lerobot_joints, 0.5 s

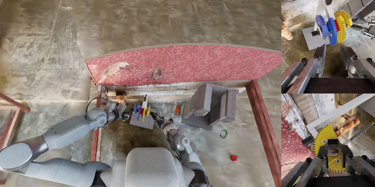R joints -87 65 21 135 131 4 38, 399 -62 396, 74 54 -41, -55 12 -83, 20. L joints 87 33 -49 -132 -134 28 -8, 369 98 497, 29 -50 -82, -55 -78 29, 29. Camera 53 30 1549, 40 -1 -91, -1 -100 0
{"right_j1.pos": -87.3, "right_j2.pos": 64.5, "right_j3.pos": 21.2, "right_j4.pos": 134.7, "right_j5.pos": 130.9, "right_j6.pos": 3.7, "right_j7.pos": 38.3, "right_grip.pos": 19, "left_j1.pos": 86.6, "left_j2.pos": 33.3, "left_j3.pos": -49.3, "left_j4.pos": -132.4, "left_j5.pos": -133.5, "left_j6.pos": 28.1, "left_j7.pos": -7.8, "left_grip.pos": 28}

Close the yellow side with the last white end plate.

{"right_j1.pos": -93.0, "right_j2.pos": 64.4, "right_j3.pos": 19.0, "right_j4.pos": 131.6, "right_j5.pos": 120.9, "right_j6.pos": -2.5, "right_j7.pos": 22.2, "right_grip.pos": 0, "left_j1.pos": 86.6, "left_j2.pos": 33.3, "left_j3.pos": -49.3, "left_j4.pos": -132.4, "left_j5.pos": -133.5, "left_j6.pos": 28.1, "left_j7.pos": -7.8, "left_grip.pos": 29}
